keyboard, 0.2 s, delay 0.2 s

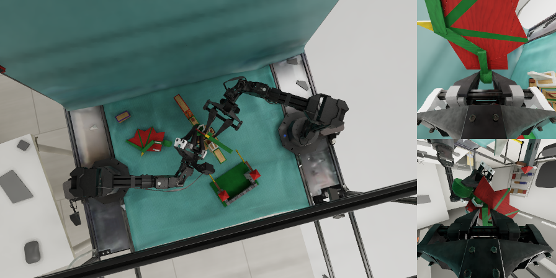R 17 1118 158, -55 15 -83, 84 4 -55, 28. L -31 1169 179, 35 0 94, 51 83 -19, 28. Camera 1495, 1 99 12, 100 -1 0

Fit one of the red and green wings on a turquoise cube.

R> x28 L> z18
